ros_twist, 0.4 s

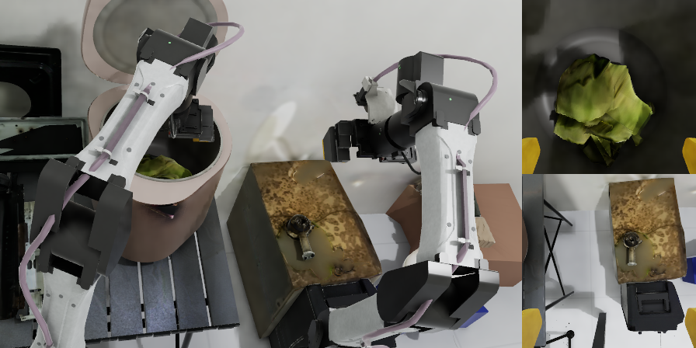R 272 -282 299, 45 -2 -89, -2 -100 1, 94. L 360 38 238, 33 -9 -94, -8 -99 7, 93. Camera -238 190 895, 57 -35 -74, -22 -94 27

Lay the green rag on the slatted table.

right_twist: {linear: {x: 0.000, y: 0.000, z: 0.000}, angular: {x: 0.00, y: 0.00, z: 0.00}}
right_gripper: {position: 0.094}
left_twist: {linear: {x: -0.002, y: -0.017, z: -0.036}, angular: {x: -0.25, y: 0.29, z: 0.60}}
left_gripper: {position: 0.094}
